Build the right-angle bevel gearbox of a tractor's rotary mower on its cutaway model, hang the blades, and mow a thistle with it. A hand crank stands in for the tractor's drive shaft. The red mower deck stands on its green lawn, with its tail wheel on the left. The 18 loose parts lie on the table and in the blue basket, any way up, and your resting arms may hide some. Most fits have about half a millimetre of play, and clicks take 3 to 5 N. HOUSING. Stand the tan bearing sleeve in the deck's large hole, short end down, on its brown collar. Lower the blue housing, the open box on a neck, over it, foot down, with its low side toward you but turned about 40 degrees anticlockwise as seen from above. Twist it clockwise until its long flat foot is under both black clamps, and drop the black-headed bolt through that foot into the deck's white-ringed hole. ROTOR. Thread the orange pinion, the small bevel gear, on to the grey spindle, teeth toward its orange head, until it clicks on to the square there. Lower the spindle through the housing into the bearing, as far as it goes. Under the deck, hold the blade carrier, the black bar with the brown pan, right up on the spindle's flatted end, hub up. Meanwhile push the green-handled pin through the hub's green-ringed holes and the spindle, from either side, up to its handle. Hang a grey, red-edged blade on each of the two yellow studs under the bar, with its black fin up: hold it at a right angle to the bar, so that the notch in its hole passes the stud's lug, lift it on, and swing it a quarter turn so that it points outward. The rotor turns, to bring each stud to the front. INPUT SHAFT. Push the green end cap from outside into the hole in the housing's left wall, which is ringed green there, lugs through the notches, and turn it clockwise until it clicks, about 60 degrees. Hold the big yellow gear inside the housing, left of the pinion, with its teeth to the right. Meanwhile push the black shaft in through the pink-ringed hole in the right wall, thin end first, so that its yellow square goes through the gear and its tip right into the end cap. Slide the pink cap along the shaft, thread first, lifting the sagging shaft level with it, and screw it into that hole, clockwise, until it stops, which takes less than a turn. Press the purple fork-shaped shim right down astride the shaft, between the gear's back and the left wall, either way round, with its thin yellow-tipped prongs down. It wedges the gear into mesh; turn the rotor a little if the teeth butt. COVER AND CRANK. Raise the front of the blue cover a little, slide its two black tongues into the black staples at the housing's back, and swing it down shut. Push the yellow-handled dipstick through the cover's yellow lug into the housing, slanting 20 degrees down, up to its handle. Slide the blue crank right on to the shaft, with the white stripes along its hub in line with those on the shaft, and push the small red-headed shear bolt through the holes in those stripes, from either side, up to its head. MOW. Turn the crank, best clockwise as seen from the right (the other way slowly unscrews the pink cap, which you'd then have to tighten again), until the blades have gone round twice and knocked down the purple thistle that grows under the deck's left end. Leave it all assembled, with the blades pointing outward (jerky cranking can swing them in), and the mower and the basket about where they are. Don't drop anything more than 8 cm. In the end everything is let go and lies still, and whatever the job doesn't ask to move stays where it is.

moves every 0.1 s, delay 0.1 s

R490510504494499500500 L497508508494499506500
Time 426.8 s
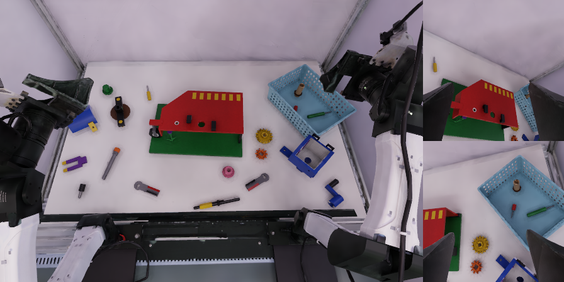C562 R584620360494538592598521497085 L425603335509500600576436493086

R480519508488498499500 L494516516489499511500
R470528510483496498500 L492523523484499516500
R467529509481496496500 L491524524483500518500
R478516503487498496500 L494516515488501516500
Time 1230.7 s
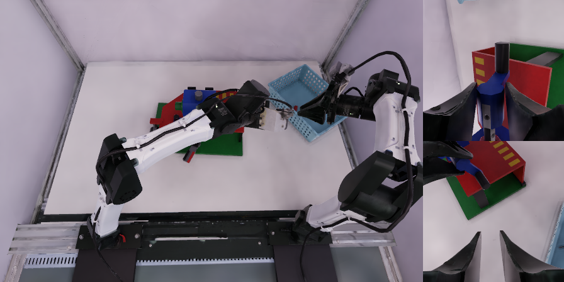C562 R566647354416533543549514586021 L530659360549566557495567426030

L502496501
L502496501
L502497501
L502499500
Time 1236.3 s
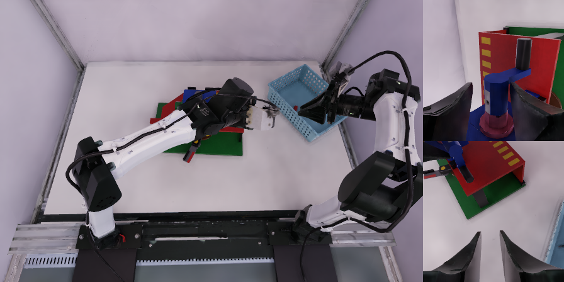C562 R567647354416533543550513586021 L520654359549563560497570429041

L501499492
L500499494
L500499497
hold
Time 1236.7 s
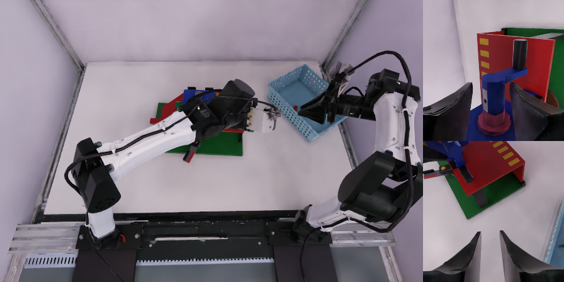C562 R567647354416533543550513586021 L521653357550563559496570429041

L499503501
L500503501
L500503501
L500502501
R503504509495503496514 L497490492499500497500
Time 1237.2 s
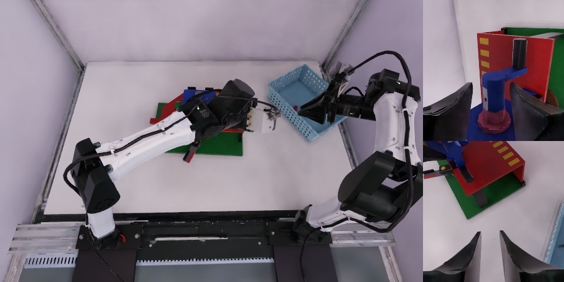C562 R567647354416533543550513586021 L521653357550564559496570428041

R506508517490506491514 L495478484499500494500
R507507518490506491511 L495478484499500494500
R510512524489509490500 L491468486499499489500
R514518529487513491500 L489465491500498485500
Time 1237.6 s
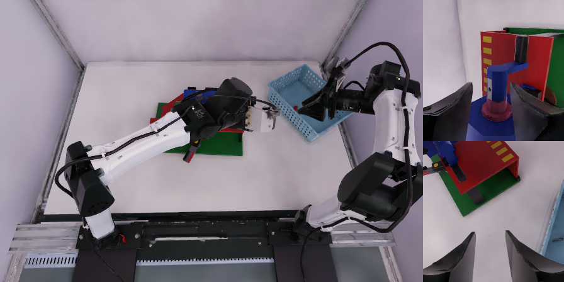C562 R568646357421541545554514583034 L519646354553560560500571429041

R515519529487513492500 L488473495499498485500
R516517532488516491500 L489470493499499482500
R517516534489517491500 L489463493500499479500
R516514531490517491500 L490465495500499480500
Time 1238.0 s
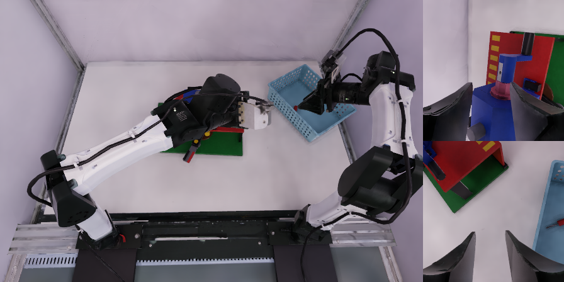C562 R571651364430553548565518574034 L514637350559553561511570429041

R518516533490518491500 L487462493500499478500
R520519534490520491500 L486461492500499476500
R518518529491518492500 L488472494499500480500
R519521530491519491500 L484473497498499478500
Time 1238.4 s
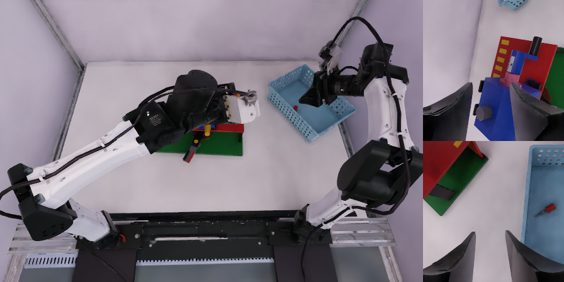C562 R575655372442562552576520562034 L508626346566541563525567430041

R521522531490521489500 L482474501498498476500
R524526532490523487500 L474484507496497473500
R526529532489524486500 L470485511496496471500
R527531528489524486500 L469491515496496470500
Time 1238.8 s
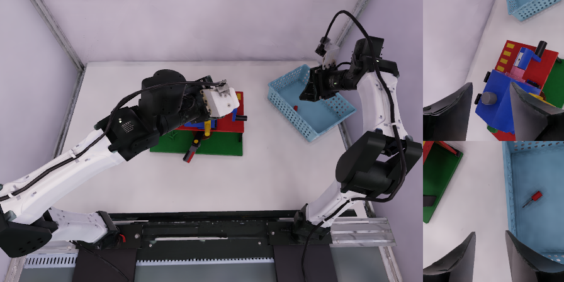C562 R579661378457573553587518546034 L498621346569529566542558431041

R527530526489524486500 L470496518496497470500
R522523521493519488500 L481498515497499476500
R519520519494518489500 L482504516497499478500
R518518518495518489500 L482506515498500479500
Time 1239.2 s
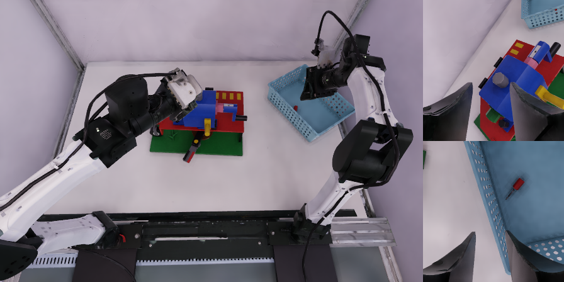C562 R584669383474583550595513528034 L486623351568517571559544433041

R518518521496519489500 L475512516497499479500
R516521521496519490500 L469513516497498480500
R515523520496519491500 L470509513499499479500
R514523520496520492500 L470509510500500479500
